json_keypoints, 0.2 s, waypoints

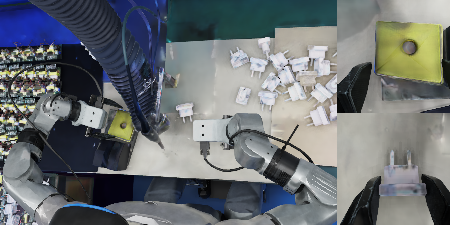R 202 -83 33, -2 39 -92, 100 3 -1, 43. L 230 210 37, -14 -58 -80, -97 24 0, 73. Camera 153 -200 860, 12 30 -95, 4 -95 -29
{"right": {"points": [204.4, -130.6, 143.2, 170.5, -84.4, 33.2, 233.7, -82.6, 32.6]}, "left": {"points": [246.8, 279.6, 133.8, 184.8, 221.2, 37.2, 275.5, 199.0, 37.6]}}

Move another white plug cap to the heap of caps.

{"right": {"points": [205.8, -130.8, 146.7, 173.4, -83.6, 37.1, 232.6, -82.0, 36.3]}, "left": {"points": [246.7, 280.3, 130.2, 179.6, 222.3, 34.6, 278.9, 198.3, 34.0]}}
